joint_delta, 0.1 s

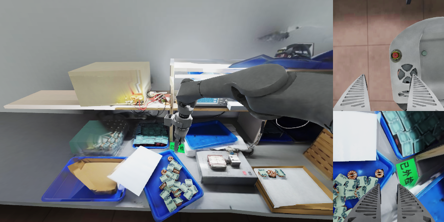R joints 47 -3 -125 -50 75 -52 36, 631 -41 103, 13 7 -99, 90 -42 9, 44. L joints 99 5 -1 -118 0 63 -1, 88 273 -229, 10 5 -99, -7 -100 -6, 119. Base. Camera 46 25 676, 87 0 -49, 0 -100 0

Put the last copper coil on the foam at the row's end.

R476544522538516482487499 B500500500
